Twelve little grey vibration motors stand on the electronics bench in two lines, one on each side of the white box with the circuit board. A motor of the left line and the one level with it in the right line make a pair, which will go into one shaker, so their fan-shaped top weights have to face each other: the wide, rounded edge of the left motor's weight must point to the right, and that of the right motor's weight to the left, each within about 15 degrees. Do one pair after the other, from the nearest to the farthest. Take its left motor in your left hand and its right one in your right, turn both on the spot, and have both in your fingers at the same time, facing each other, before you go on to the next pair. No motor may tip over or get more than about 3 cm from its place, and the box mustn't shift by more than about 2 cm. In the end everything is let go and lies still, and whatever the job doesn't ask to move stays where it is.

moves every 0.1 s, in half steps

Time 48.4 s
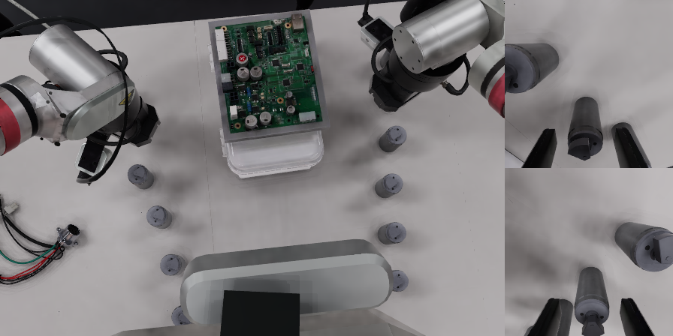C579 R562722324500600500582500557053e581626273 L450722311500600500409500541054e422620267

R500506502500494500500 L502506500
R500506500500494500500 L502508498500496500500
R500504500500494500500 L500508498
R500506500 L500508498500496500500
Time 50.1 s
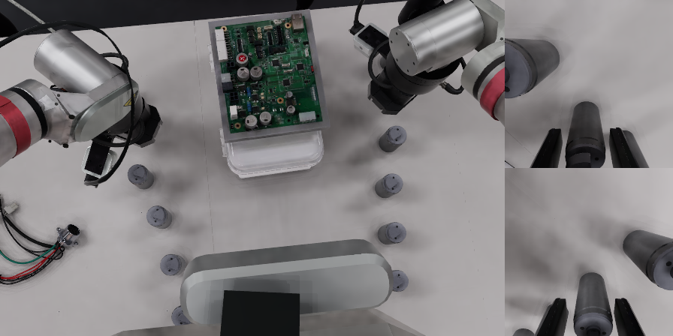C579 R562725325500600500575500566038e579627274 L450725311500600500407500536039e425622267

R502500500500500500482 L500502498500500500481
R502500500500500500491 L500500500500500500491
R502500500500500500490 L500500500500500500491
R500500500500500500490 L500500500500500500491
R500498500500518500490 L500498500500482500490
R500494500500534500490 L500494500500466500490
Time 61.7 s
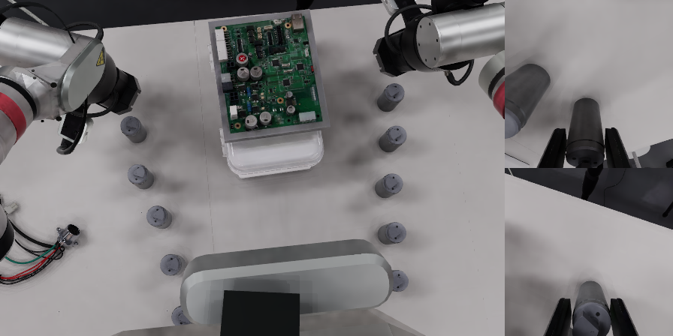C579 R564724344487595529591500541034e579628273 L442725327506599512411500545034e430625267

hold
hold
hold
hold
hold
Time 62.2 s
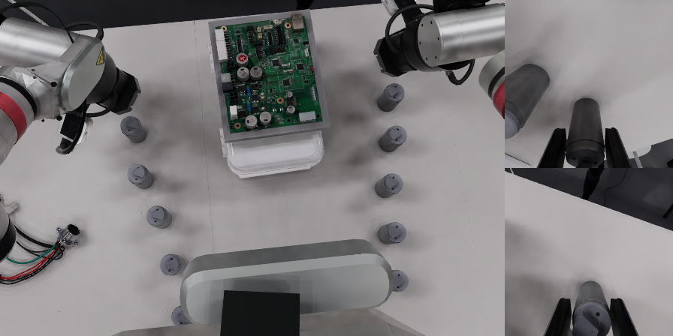C579 R564724344487595529591499542034e578628273 L442725327506599512411500545034e431625267

hold
L500498502500500500521
L498496500500500500521
L500498500500482500515
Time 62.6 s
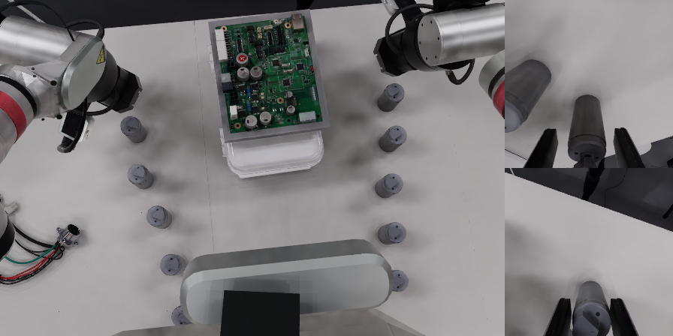C579 R564724344487595530591500542034e578628273 L443724328507599513410500543053e430625267

L494502497500466502500
L496504498500464502500
L496504498500464500500
L496504498500462500500
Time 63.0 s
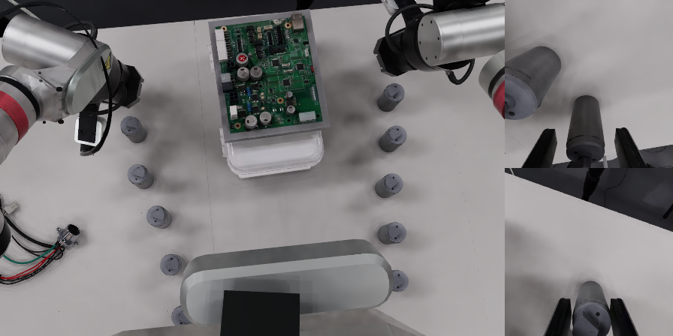C579 R564724344487595530591499542034e578628273 L442724328503599514401500516054e430625267

L498504498500462500500
L498504496500462502500
L500502496498464502500
L498500498498464500500
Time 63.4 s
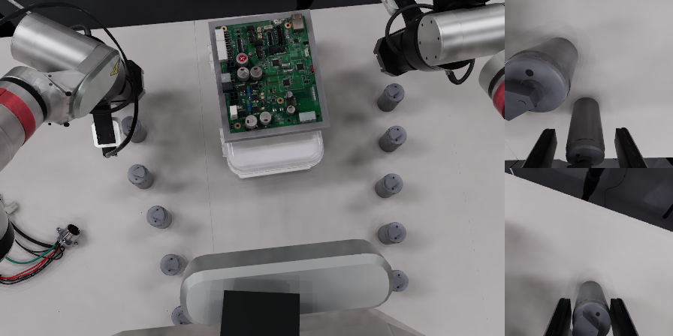C579 R564724344487595530591499542034e578628273 L442725328499599514400500491054e431625267

L498500500500462500500
L498502498500462502500
L500502498500462502500
L498500498500478502500
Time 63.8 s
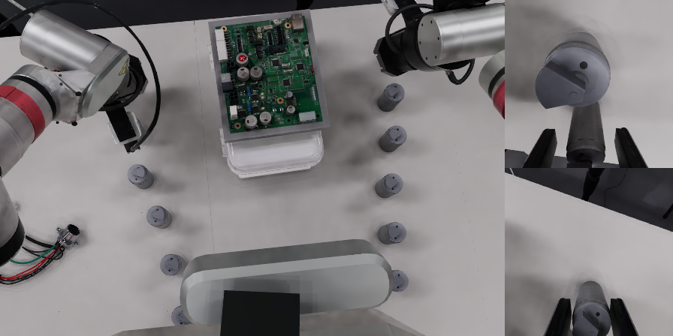C579 R564724344487595530591499542034e578628273 L442725328495599513408500461054e433625268

L496500500
L496500500
hold
hold
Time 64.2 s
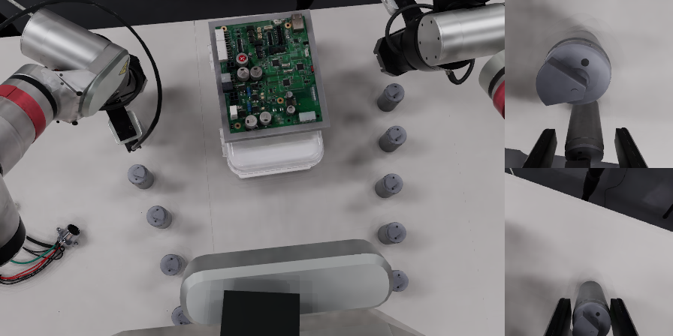C579 R564724344487595530591499542034e578628273 L442725328494599513408500460054e433625268

hold
L498502498500500500470
L500502498500500500470
L498502498500500500482
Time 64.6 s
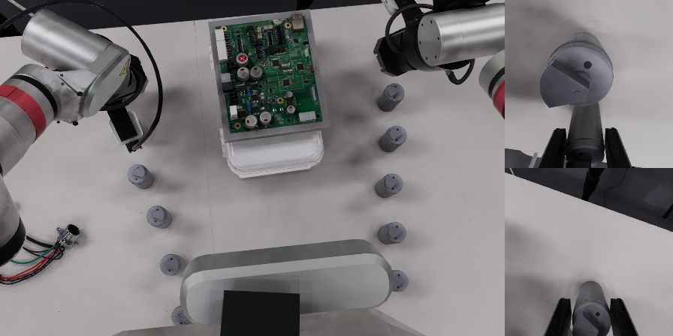C579 R564724344487595530591499542034e578628273 L442725328495599513408500460034e433625268

L496500500500500500491
L498500500500500500491
L498500500500500500491
L498498500500516500490
L498494500500532500490
L500494500500536500490
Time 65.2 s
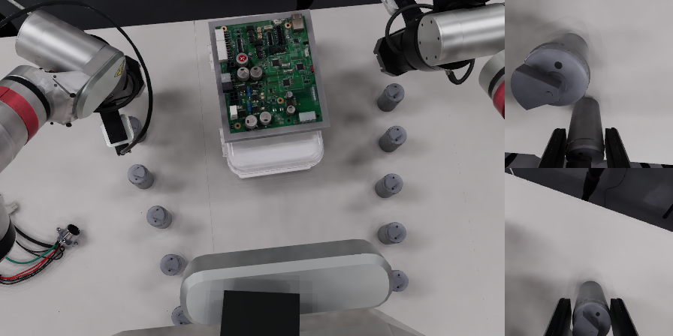C579 R564724344487595530591499542034e578628273 L442724327496599514403500475034e431625267

L504496502500536498490
L504498500500536498490
L504496502500536500490
L504496502500536500490
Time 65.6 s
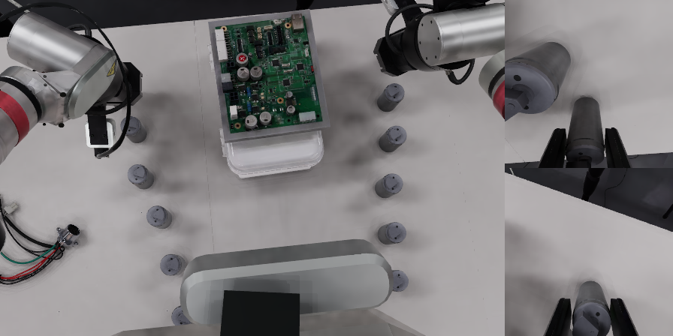C579 R564724344487595530591499542034e578628273 L442724327500599514400499502034e429624267

L504498502500536498490
L502500504500536498490
L502500504500534498490
L506502503502534498490
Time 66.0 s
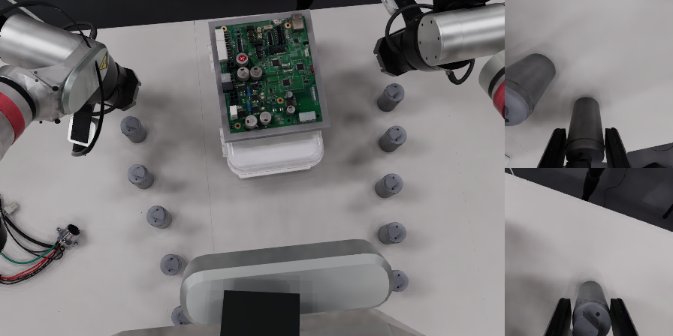C579 R564724344487595530591499542034e578628273 L441724327503599513404500526034e429624267

L506502503502534498490
L504502500500520500490
L506500503
L506498503
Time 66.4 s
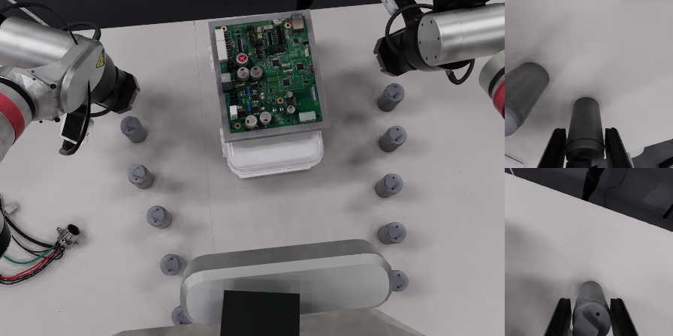C579 R564724344487595530591499542034e578628273 L441725327505599513409499540034e430625267

L506498503
L506498503
L506498503
L506498503
L506500503
hold
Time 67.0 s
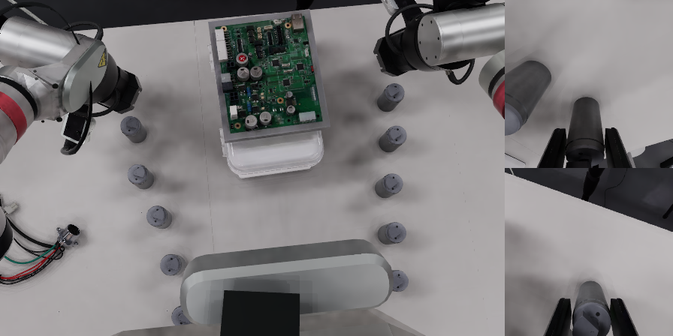C579 R564724344487595530591499542034e578628273 L442725327505599513409500541034e430625267

hold
hold
R500498500500500500521 L500498500500500500521
R500496500500500500521 L500496500500500500521
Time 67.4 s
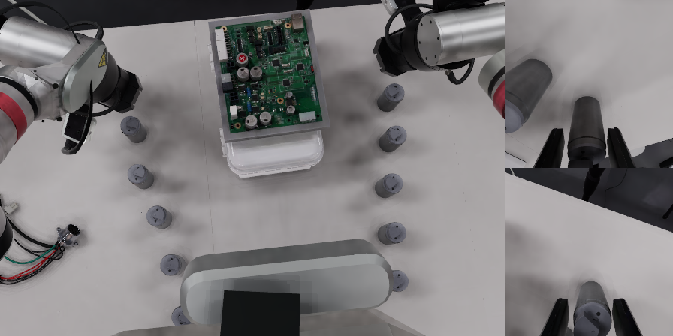C579 R563723344487595530591500542045e579628273 L443724328506599513409500541045e429624267

R500486498500502500515 L498486500500500500515
R504476496 L494476497
R505474494 L494470497
R505474494 L496472498
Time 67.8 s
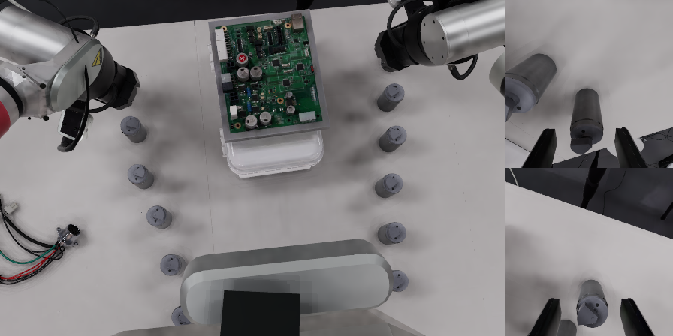C579 R563718344487594530591500541054e584625272 L443719328506599513408500540054e424622267

R505474494 L498472498
R505474494 L496472496
R505480494 L496476498
R505480490 L497478494
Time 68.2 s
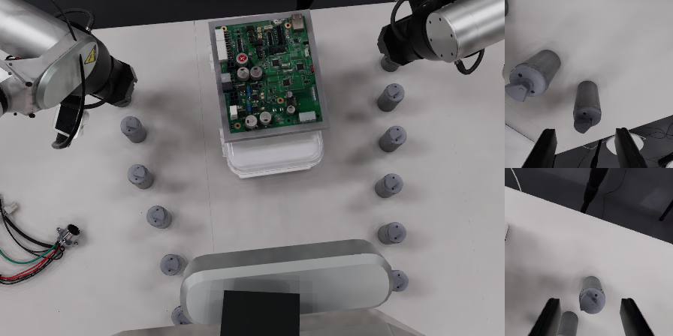C579 R563713344487594530591500541054e588623272 L443714327506599513409500540054e419618267

R505478486 L499476490
R505476484 L497474488
R505476484 L497472488
R505476484 L497472488
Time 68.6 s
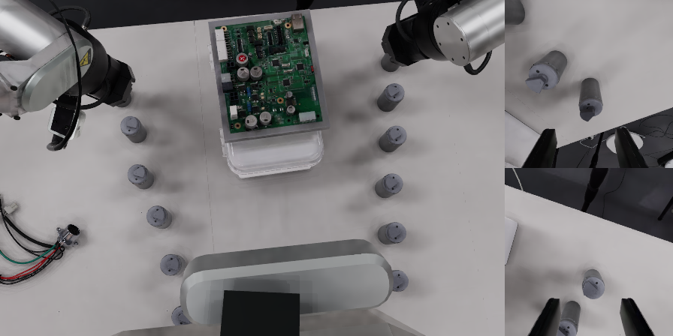C579 R563708342487594530591500542054e593620270 L443709326506599513409500540054e414615266

R505482488 L497480492
R505492492 L497492494
R504500496 L496500496
R504502496 L496502498
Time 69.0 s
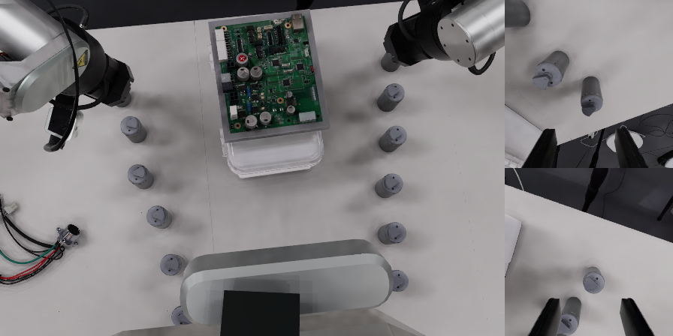C579 R564706341487594530591500542054e595618270 L443706325506599513409500541054e412613266

R504502496 L496502498
R502502496 L496502498
R502502496 L498502496
R502502496
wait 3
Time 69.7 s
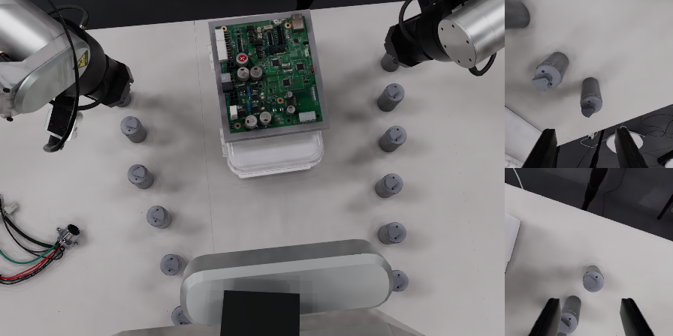C579 R564706341487595530591500541054e595618270 L443707325506599513409500541054e412613266

hold
hold
hold
hold
